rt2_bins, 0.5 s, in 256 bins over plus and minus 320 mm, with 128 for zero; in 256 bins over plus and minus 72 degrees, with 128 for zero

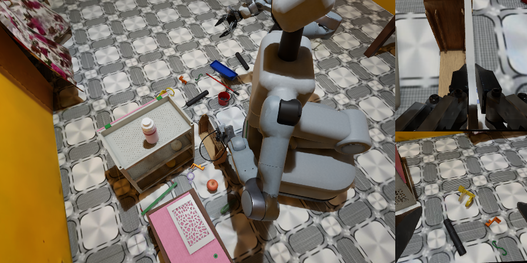R 302 -449 534, 77 31 -57, 39 -92 2, 101. L 213 16 173, 39 -59 -71, -84 -55 -1, 9. Camera 208 707 1366, 9 -49 -87, -98 -18 0

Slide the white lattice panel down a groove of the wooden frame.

0 128 128 128 128 128 128 0 128 128 124 128 128 128 255
